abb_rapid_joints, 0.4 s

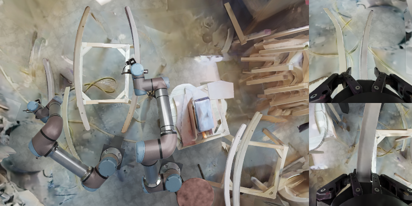R joints 113 -42 67 -114 -90 9, 657 200 541, 0 0 -100, -25 97 0, 45. L joints 152 -12 77 -145 -76 54, 124 882 151, -27 -4 -96, -14 99 0, 80. Camera 587 156 2285, -7 -7 -100, 26 -96 5
T_ROB_R: MoveAbsJ [112.9,-42.1,66.7,-114.1,-89.8,9.0], vmax, fine, tool0;
T_ROB_R: g_MoveTo 44.7;
T_ROB_L: MoveAbsJ [152.4,-12.5,76.8,-144.7,-76.5,53.9], vmax, fine, tool0;
T_ROB_L: g_MoveTo 79.8;

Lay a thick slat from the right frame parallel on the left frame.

T_ROB_R: MoveAbsJ [117.7,-34.1,60.3,-115.8,-89.8,13.8], vmax, fine, tool0;
T_ROB_R: g_MoveTo 4.0;
T_ROB_L: MoveAbsJ [152.4,-12.6,76.8,-144.7,-76.5,53.9], vmax, fine, tool0;
T_ROB_L: g_MoveTo 80.1;
